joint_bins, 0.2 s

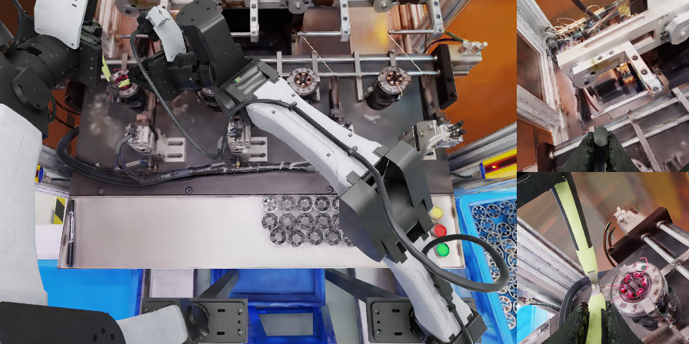R joints 42 147 128 -3 -38 24, 442 311 169, 14 94 -30, 75 -29 -59, 14. L joints 24 98 81 -19 27 40, 476 353 240, 84 -13 -53, -33 -89 -31, 9. Camera 151 86 636, 23 1 -97, 0 -100 -2

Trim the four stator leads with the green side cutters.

128 128 128 128 128 128 19 125 125 123 131 125 135 0
